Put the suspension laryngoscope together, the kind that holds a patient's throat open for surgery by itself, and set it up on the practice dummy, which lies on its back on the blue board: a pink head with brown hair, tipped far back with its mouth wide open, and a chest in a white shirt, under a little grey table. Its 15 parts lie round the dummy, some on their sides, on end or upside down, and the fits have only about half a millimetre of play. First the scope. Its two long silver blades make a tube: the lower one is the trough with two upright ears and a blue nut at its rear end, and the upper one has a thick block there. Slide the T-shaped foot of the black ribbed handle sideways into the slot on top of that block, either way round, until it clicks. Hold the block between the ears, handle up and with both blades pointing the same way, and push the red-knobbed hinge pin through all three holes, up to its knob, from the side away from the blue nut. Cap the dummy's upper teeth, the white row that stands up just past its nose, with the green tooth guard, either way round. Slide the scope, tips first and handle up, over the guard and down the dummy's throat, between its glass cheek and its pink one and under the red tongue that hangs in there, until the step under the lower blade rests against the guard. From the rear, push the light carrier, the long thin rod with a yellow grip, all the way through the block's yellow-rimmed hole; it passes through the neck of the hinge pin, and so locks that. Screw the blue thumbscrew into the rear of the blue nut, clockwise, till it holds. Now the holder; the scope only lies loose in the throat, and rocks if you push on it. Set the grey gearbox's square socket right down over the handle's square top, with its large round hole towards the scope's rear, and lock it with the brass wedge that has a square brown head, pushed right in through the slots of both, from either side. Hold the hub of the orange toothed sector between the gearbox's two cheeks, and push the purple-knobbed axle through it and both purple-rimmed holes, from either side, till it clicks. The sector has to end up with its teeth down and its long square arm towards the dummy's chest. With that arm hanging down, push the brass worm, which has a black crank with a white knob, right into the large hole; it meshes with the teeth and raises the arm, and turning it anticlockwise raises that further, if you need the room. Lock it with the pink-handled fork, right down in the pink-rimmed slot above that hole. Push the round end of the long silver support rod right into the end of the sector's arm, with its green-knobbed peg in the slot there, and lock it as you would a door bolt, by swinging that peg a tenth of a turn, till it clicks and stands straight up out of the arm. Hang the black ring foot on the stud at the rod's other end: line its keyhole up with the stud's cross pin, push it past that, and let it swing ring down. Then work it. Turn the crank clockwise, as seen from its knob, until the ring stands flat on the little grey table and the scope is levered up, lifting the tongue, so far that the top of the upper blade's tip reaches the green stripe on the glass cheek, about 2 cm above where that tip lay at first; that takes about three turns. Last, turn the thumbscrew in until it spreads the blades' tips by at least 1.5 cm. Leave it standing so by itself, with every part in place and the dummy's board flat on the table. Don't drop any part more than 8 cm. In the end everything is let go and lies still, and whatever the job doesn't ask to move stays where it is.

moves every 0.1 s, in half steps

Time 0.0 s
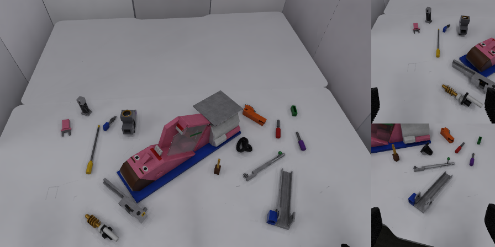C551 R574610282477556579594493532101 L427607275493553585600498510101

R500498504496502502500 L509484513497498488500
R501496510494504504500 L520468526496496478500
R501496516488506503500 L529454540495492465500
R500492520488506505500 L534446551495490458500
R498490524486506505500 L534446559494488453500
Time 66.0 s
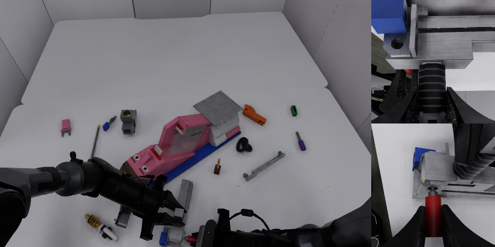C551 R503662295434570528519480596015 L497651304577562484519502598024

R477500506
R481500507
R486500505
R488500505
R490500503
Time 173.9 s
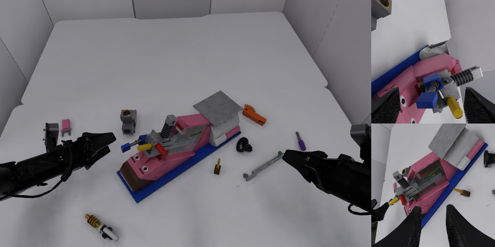C551 R549606318449547572570572502024 L452632345573530561543410492061

L528514478487508485500
L532514478487510485500
L530512478487510487500
L525510482491508489500
L519510483492506493500
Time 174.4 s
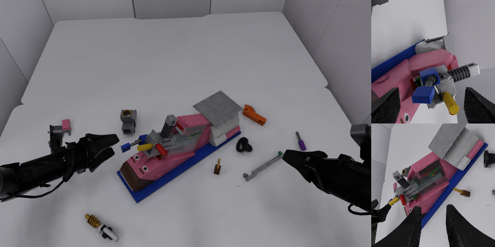C551 R549606318449547572570572502024 L454632344576528559538408495061

L517510485494506494500
L515510485494506494500
L515510485494506496500
L511508487496504496500
L507504490
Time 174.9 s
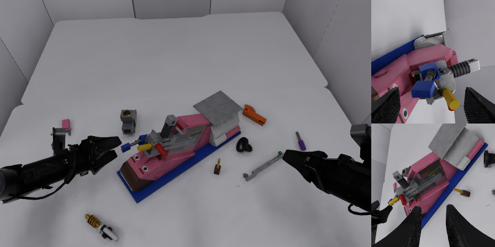C551 R549606318449547572570572502024 L456633343577528557536407496061

L504502494
hold
hold
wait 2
L510504505
L517508511502502502500
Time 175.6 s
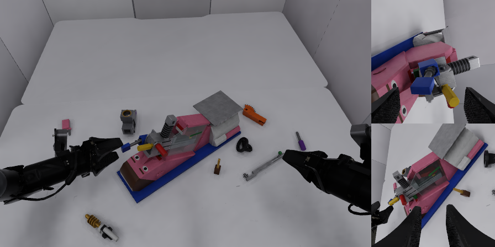C551 R549606318449547572570572502024 L457634342578528556535407496061

L513506511
L511504517
L506502523
L508502525
L502500522504496502500
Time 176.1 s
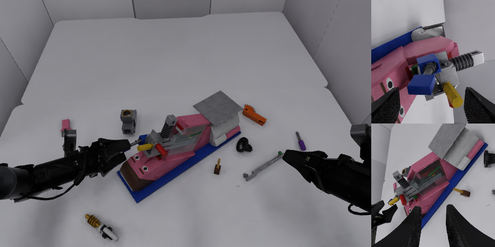C551 R549606318449547572570572502024 L461636343580528554535406496061

L500500522
L502500524504496502500
L504500524504496502500
L504500524502494504500
L498500522502494504500
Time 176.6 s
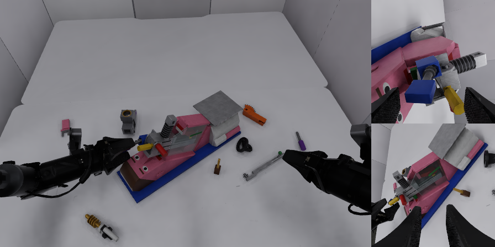C551 R549606318449547572570572502024 L464637344580528553535407496061

L495498518502494502500
L493496515
L493496515
L493496515
L493496515
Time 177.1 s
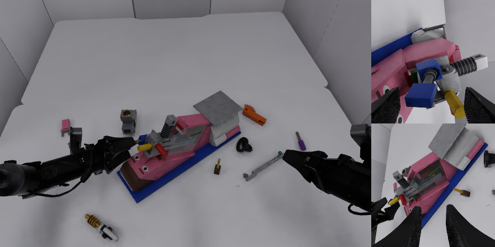C551 R549606318449547572570572502024 L464637345579528554536407496061

L493498512
L495498508
L498500504
hold
hold
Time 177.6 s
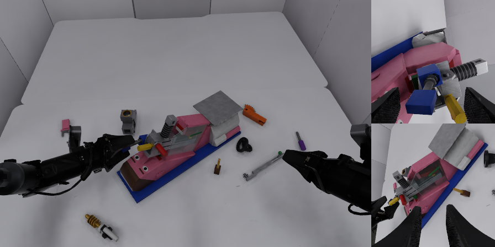C551 R549606318449547572570572502024 L463636346578528556536407496061

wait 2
L500500500
L498498502
L498500502500500500460
L498500502500500500460
L500500500500500500460
L500500500500500500472
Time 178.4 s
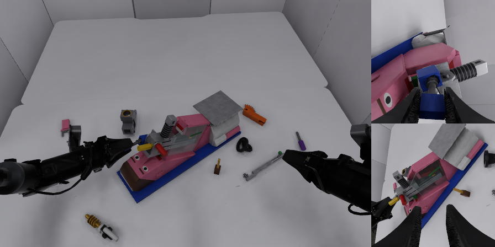C551 R549606318449547572570572502024 L463636347578528556536407495022

L498500500500500500479
L498500500500500500479
L500500500500500500479
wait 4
L500496502495504512490
L502494504492508521490
L502492504490512529490
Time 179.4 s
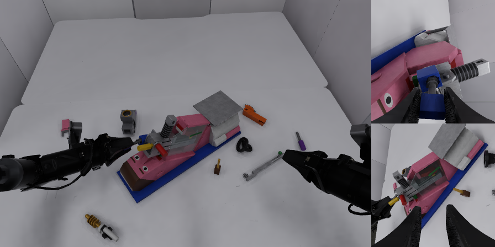C551 R549606318449547572570572502024 L463636347578534553541409497022

L502492504487512533490
L504494504492512531490
L506498504502510528490
L504500502505506518490
L504500502503502512490
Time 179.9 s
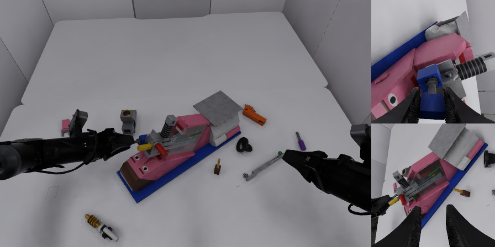C551 R549606318449547572570572502024 L463635348575547546555417494022

L502500502502500506490
hold
hold
hold
hold
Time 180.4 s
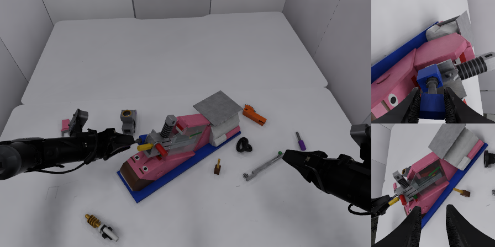C551 R549606318449547572570572502024 L463635348574548547557418494022

hold
hold
hold
L504498502509508511490
L506498502516518521490
L506498502526522528490
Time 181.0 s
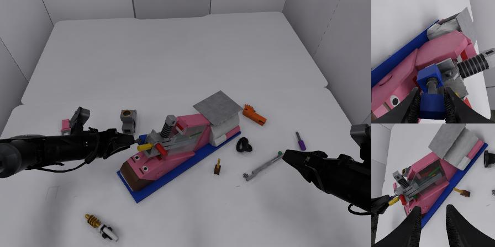C551 R549606318449547572570572502024 L464634348573551545562422487022

L506498502532524529490
L506498500536524527490
L506500500536524527490
L506500500536524527490
L506500500536524527490
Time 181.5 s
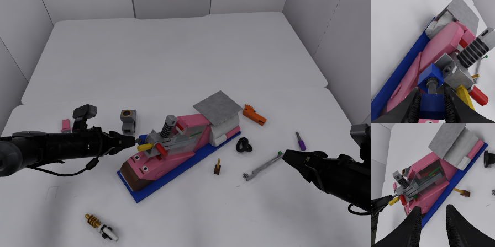C551 R549606318449547572570572502024 L464634348571554545570442459022

L506500500536524525490
L506500500534522525490
L506500498534522525490
L506500498534522525490
L506500500534522525490
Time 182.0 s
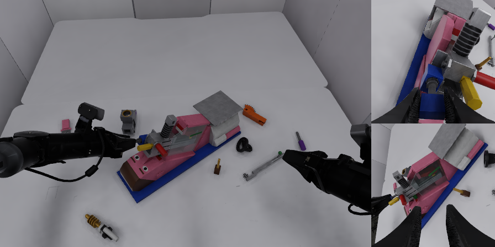C551 R549606318449547572570572502024 L464634348569556547569469435022

L506502498534522523490
L506502498534520523490
L506502498534520523490
L506500498532522523490
L506502498532522523490
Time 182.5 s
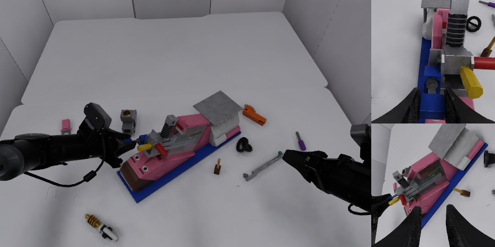C551 R549606318449547572570572502024 L465634348567556549560499420022

L506502498532522523490
L506502498534522523490
L506502498533520521490
L506502498533520521490
L506502498533520521490
